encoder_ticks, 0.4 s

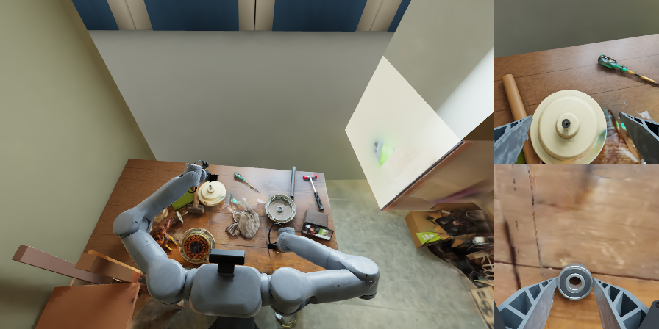R joints -14 -10 -21 -132 131 30 -59, 245 -236 16, 9 0 -100, 8 -100 0, 32. L joints 5 -38 -13 -96 -134 50 59, 557 181 246, 56 -10 -82, -17 -98 1, 82. Camera -95 -62 1204, 62 3 -78, 6 -100 1
1886,1934,1806,542,3539,2391,1382,32,2104,1615,1901,951,524,2617,2717,82

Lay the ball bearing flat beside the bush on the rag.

1908,1952,1823,522,3583,2414,1354,22,2104,1615,1901,951,524,2617,2717,83
